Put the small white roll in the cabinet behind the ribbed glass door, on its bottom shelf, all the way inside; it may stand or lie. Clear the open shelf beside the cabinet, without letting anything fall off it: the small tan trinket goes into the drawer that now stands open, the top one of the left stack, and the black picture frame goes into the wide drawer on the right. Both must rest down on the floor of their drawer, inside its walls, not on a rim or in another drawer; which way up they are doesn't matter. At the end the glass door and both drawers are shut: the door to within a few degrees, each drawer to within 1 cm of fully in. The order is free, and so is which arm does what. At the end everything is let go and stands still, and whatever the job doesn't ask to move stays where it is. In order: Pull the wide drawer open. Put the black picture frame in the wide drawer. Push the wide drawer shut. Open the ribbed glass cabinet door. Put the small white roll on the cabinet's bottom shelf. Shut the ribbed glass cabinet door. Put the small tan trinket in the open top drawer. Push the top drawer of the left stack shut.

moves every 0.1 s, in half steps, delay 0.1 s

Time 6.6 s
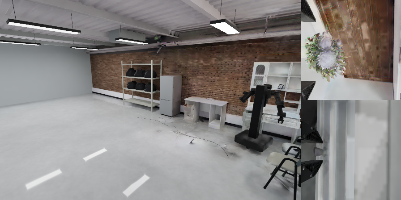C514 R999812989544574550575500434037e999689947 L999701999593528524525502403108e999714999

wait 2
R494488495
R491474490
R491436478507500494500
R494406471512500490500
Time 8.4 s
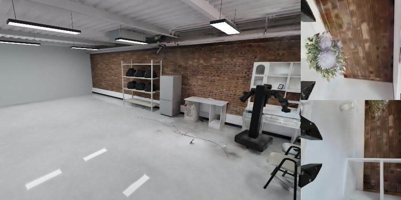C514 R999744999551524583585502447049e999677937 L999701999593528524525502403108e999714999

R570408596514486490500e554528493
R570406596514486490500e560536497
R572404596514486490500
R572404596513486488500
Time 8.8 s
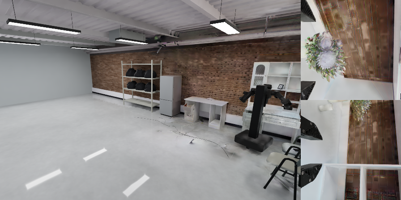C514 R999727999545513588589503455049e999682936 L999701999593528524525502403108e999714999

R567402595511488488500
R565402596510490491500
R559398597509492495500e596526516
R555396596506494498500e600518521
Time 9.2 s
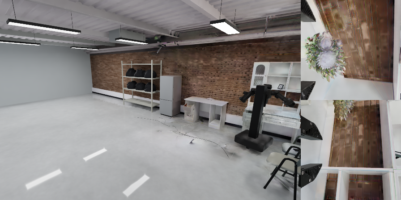C514 R999710999540506592592503460049e999686938 L999701999593528524525502403108e999714999

R549390596502496499500
R547388597501498502500
R539386597495502506500
R534386596492504509500
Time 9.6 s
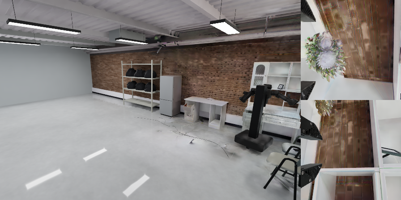C514 R999691999541509591590508458049e999681943 L999701999593528524525502403108e999714999

R523382595490504509500
R516426556491504505500e580406531
R524446524492506500500e538494531
R515450537494506508500
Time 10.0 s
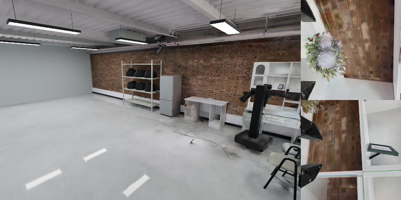C514 R999677999544519588588512453049e999668951 L999701999593528524525502403108e999714999

R518414555495508510500
R506416557494504508500
R507388575491506511500e591512642
R517372587487512518500
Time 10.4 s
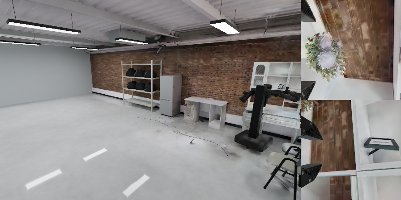C514 R999664999548534581581518445049e999670974 L999701999593528524525502403108e999714999

R518354599487514518500
R516364591486512517500
R511382580488510516500
R511420553493510510500
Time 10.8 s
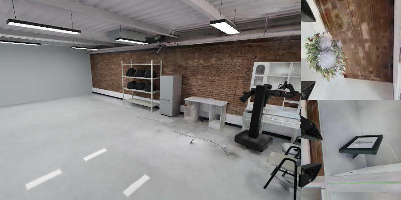C514 R999644999549548573573523436049e999660999 L999701999593528524525502403108e999714999

R506446536495506506500
R504476513
R499488504
hold
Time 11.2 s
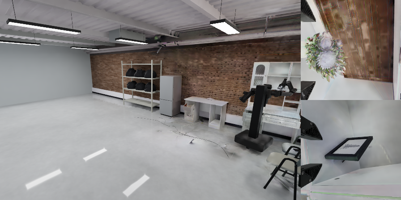C514 R999637999550550571571523433049e999650999 L999701999593528524525502403108e999714999

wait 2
R507502510500498500500
R516506520
R530512539500494500500
R538514553502492499500
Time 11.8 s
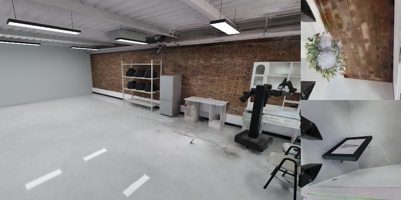C514 R999639999548550572573523435049e999649999 L999701999593528524525502403108e999714999

R537516550
R529518544501496502500
R524520539
R524520533
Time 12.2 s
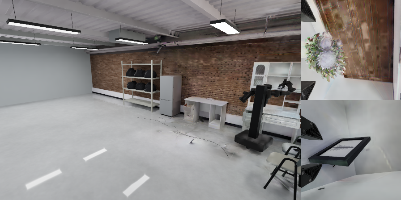C514 R999643999546550574575524438049e999647999 L999701999593528524525502403108e999714999

R515516525
R509510518
R497502511
R486500510
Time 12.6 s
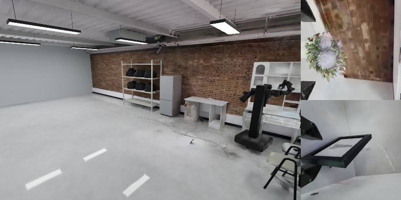C514 R999645999546550573574523438049e999647999 L999701999593528524525502403108e999714999

R474500512
R468500513
R463500517
R463500515
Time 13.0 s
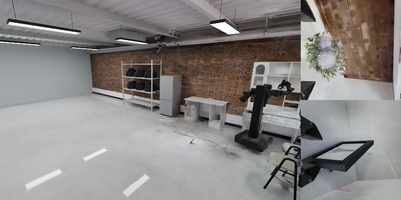C514 R999645999546550573574523437049e999648999 L999701999593528524525502403108e999714999

R468500513
R480500510e498516513
R491500505e497512511
R495500504
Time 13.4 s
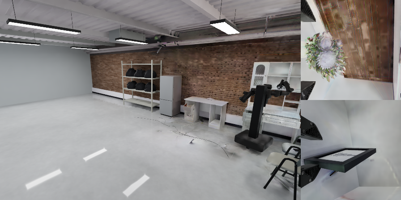C514 R999645999546550574575523438049e999650999 L999701999593528524525502403108e999714999

hold
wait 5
R504490493500496500500
R511482486501492502500
R525462478503490503495
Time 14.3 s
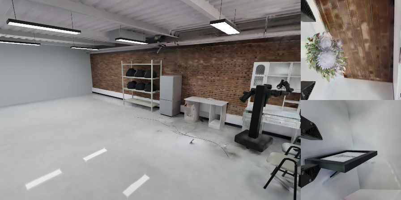C514 R999644999542551575577524441049e999648999 L999701999593528524525502403108e999714999

R532450474503486503495
R537450491502490501492
R543454511502496501495
R528468523500498500495
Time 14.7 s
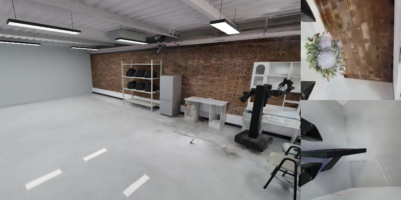C514 R999636999535550579581527448042e999638999 L999701999593528524525502403108e999714999

R520476519
R510488512500500500460
R505494503500500500460
R502496499500500500470
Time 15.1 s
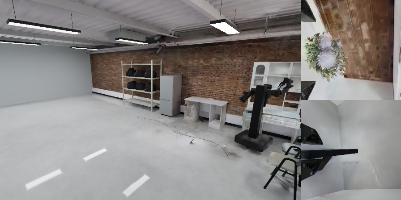C514 R999633999535550580581527448012e999631999 L999701999593528524525502403108e999714999

R501498498500502500488
R500498500500500500488
R500498500502498499488
R498486494
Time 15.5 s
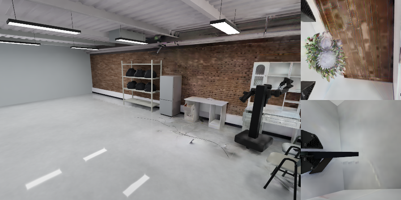C514 R999633999535550579581527448013e999630999 L999701999593528524525502403108e999714999

R496476493
R493466492
R490464495
R493476498
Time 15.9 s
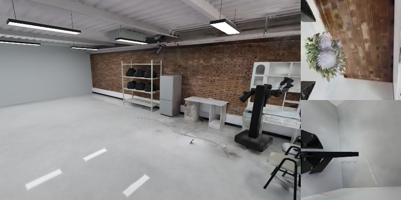C514 R999629999535550579581526447013e999628999 L999701999593528524525502403108e999714999

R494486502
R498496501
R498496501
hold
R498496501
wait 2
R488496493
R476492482
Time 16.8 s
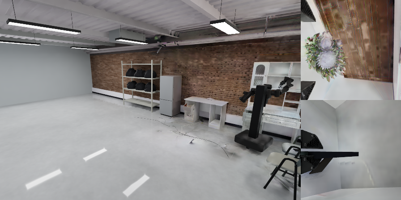C514 R999627999535550579581526448013e999628999 L999701999593528524525502403108e999714999

R455486459
R439482441
R420478425
R410482414
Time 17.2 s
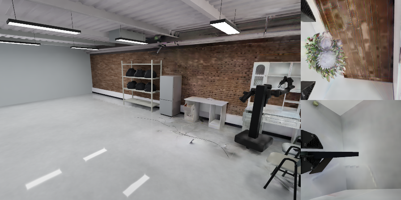C514 R999623999535550579581527448013e999636999 L999701999593528524525502403108e999714999

R411498407504496501490
R413516402506492500490
R429550398508488500490e510574368
R437572399510484499490e496586357
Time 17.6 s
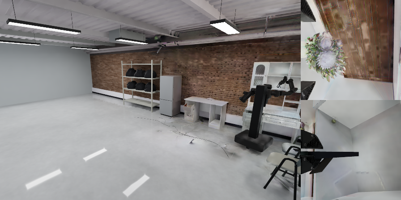C514 R999624999528545585584530456013e999651999 L999701999593528524525502403108e999714999

R460600405513480500490
R472616417515476502490
R494632423513478502490
R501636431514478504490
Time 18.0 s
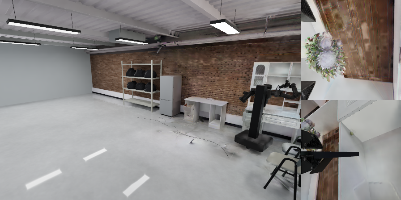C514 R999644999513535593591532475013e999673984 L999701999593528524525502403108e999714999

R504624443514480506490
R501606452515482508490e440626522
R500576463512486507490e443582491
R498564465507490504490
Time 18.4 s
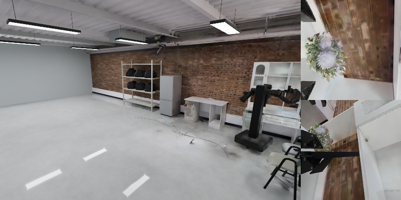C514 R999665999498526596593536492013e999697982 L999701999593528524525502403108e999714999

R494562471506490500490
R492562471506490500490e439540455
R483578463504486501490e420524411
R480606452500484500490
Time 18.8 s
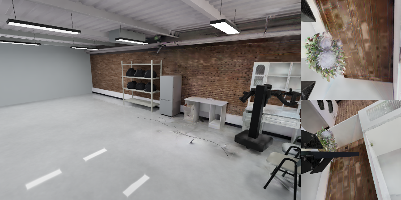C514 R999676999490520597594535503013e999705973 L999701999593528524525502403108e999714999

R467630445498482501490
R458638441496480501490
R449638440494480502490
R445634439492482500490
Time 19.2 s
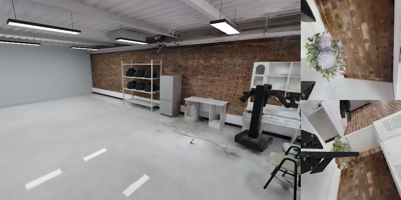C514 R999700999476521595593532516013e999707958 L999701999593528524525502403108e999714999

R437630441487484500490
R433626442487486498490
R427618442487486498490
R423618443485486498490
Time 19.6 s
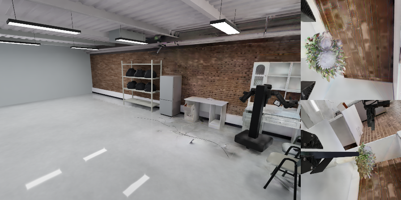C514 R999727999466531589592529525013e999704949 L999701999593528524525502403108e999714999

R421616444484486496490
R421614444484486494490
R421614444484486496490
R421612444484486496490
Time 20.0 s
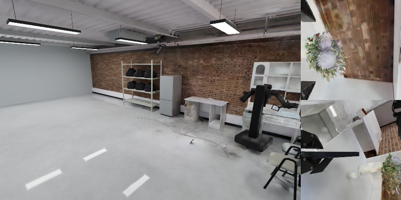C514 R999747999461542582591526531013e999702946 L999701999593528524525502403108e999714999

R432620453487488498490
R441626463489490499490
R459632481492496500490
R476634495
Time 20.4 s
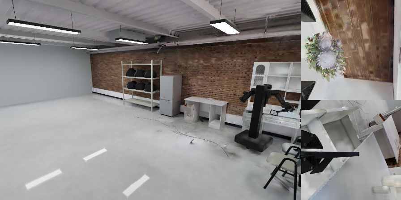C514 R999772999457550575590526535013e999704948 L999701999593528524525502403108e999714999

R487612504
R494590508
R500560508
R500540506
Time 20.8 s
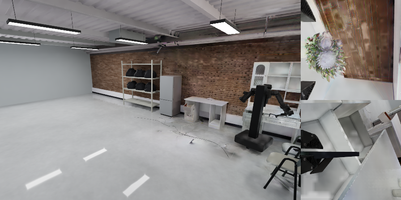C514 R999792999456550575590527535013e999711955 L999701999593528524525502403108e999714999

R501528504
R499526504
R499522502
R499518502
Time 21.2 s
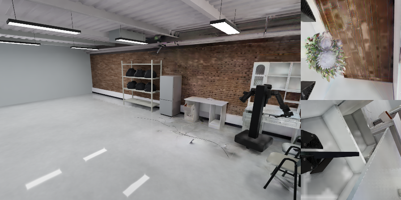C514 R999796999456550575590527535013e999714958 L999701999593528524525502403108e999714999

R501512502
R499506502
R499504502
hold
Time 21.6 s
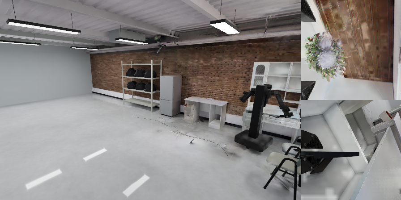C514 R999798999456550575590527535013e999715959 L999701999593528524525502403108e999714999

hold
hold
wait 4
R499500498500498500528
R499500498500498500528
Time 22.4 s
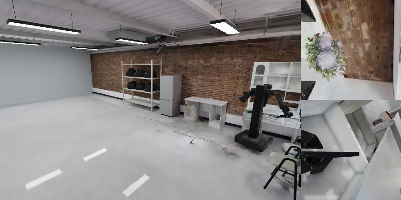C514 R999798999456550575590527535015e999715959 L999701999593528524525502403108e999714999

R500500500500500500523
R499500498500500500509
hold
hold
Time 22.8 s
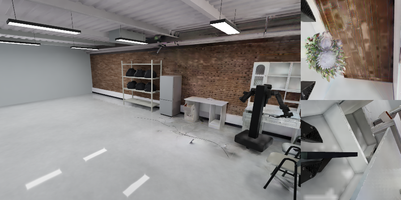C514 R999798999456550575590526535039e999715959 L999701999593528524525502403108e999714999

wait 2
R507492488
R514484475
R527468450499502498500
R535458434499506496500
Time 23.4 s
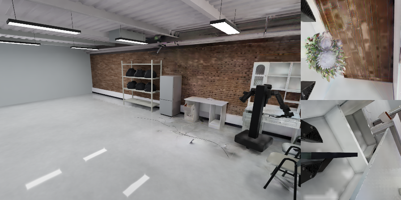C514 R999794999456549575590527535039e999711955 L999701999593528524525502403108e999714999

R533448411497522488500
R524440397497534482500
R510436378495546476500
R506434371496556472500
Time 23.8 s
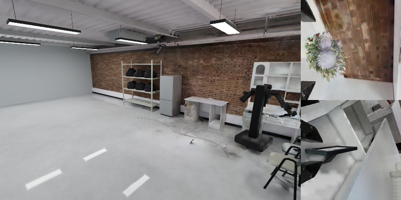C514 R999782999482554582598514513039e999700947 L999701999593528524525502403108e999714999

R482460366489560478489
R467484366483562484489
R446528385478554496469
R433562399476548505474
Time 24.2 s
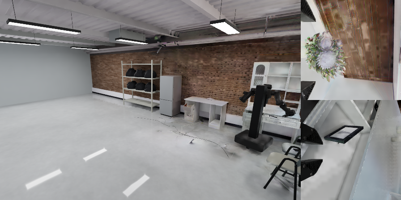C514 R999779985523562575596500471023e999690947 L999701999593528524525502403108e999714999

R456586442485532506477
R478598473493518504491e521530502
R503574503500506500500e542530488
R498552509
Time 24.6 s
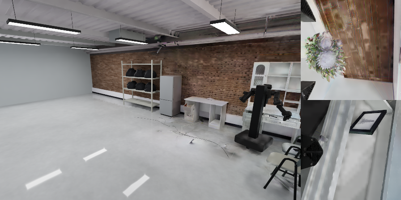C514 R999796976532568566590500456000e999690950 L999701999593528524525502403108e999714999

R504524507
R504510505
R503502503
hold
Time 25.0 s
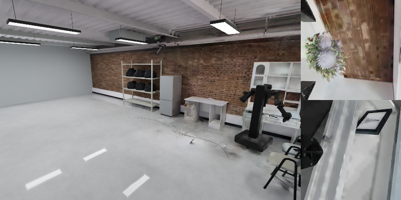C514 R999799977532568566590501456000e999693950 L999701999593528524525502403108e999714999

hold
R507500508
R513500515
R521500523
R525500528e516492485
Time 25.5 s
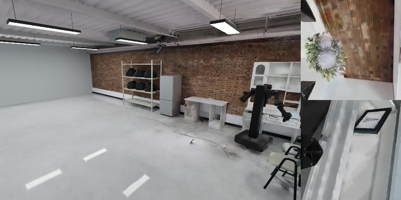C514 R999799979532568566590501456000e999693950 L999701999593528524525502403108e999714999

R531498535e520490482
R526500538
R541498557
R559494573
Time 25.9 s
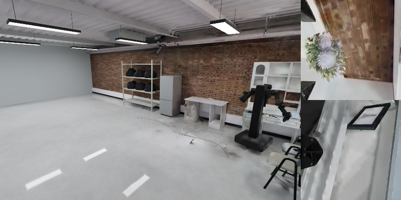C514 R999800986531570565590501455000e999694948 L999701999593528524525502403108e999714999

R571490586
R573490587
R573490587e540530503
R573490585e543532506
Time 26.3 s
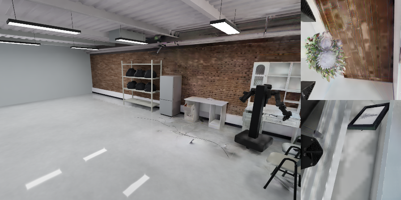C514 R999800999531569565590501456000e999699949 L999701999593528524525502403108e999714999

R573490585
R573488587
R570488584
R567488579
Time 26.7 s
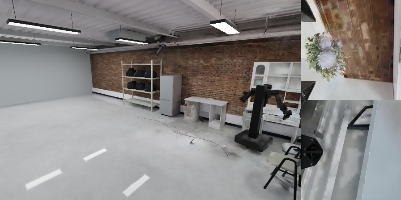C514 R999801999531569565590501456000e999706952 L999701999593528524525502403108e999714999

R551488562
R538488545
R525494528
R519496522
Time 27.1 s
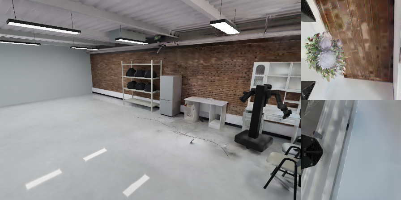C514 R999800999531568566590501456000e999710955 L999701999593528524525502403108e999714999

R516496518
R515496516
R513496515
R512496513
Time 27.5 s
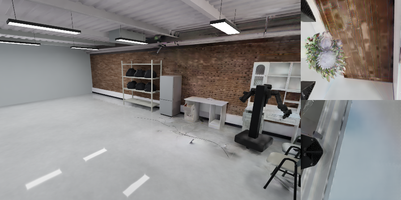C514 R999800999531568566590501456000e999712956 L999701999593528524525502403108e999714999

R509496510
R507496508
R506496507
R506494507
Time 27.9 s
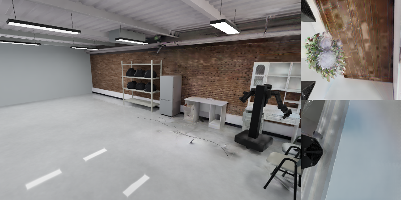C514 R999800999531569566590501456000e999712956 L999701999593528524525502403108e999714999

R506494507
R506494507
R506494507
R506494507
R506492507
R506492507
R494490495
R484488482
R461472453500500500520
R440462430498502501520
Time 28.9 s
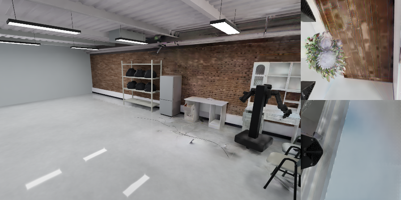C514 R999796999532567567590500457002e999708953 L999701999593528524525502403108e999714999

R444434435498502501540
R452414449499502502540
R474426468498500501540
R481454478499500502540
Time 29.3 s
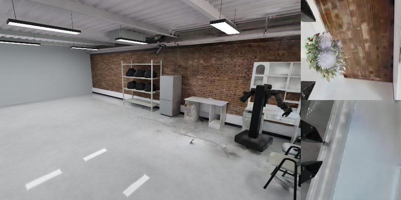C514 R999781999533568566590499456051e999698947 L999701999593528524525502403108e999714999

R490480488499500502540
R495496491498500501540
R496502495498500501531
R496502495500502500519
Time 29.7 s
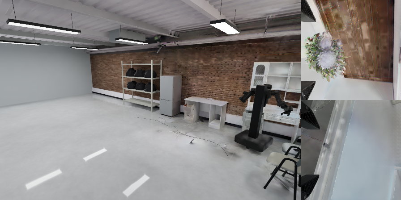C514 R999778999532568566590500457099e999695946 L999701999593528524525502403108e999714999

R496502495501502502508
R496504495
R499502496
hold
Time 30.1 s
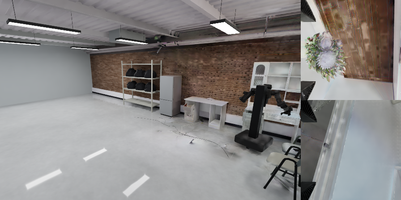C514 R999778999532568566590500456108e999695946 L999701999593528524525502403108e999714999

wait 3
L505484503500502494495
L510468507502504487495
L521434517505506474482
L529406523503508462484e522514525
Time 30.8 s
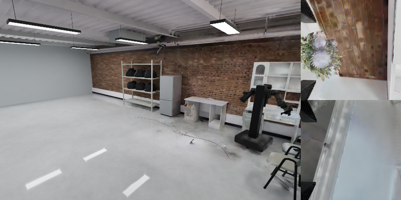C514 R999779999532568566590500456108e999695946 L999691999597514521521501402098e999716999

L538380522506508455470e533520536
L540372522509506454477
L543360512511500453467
L544358508510496455476
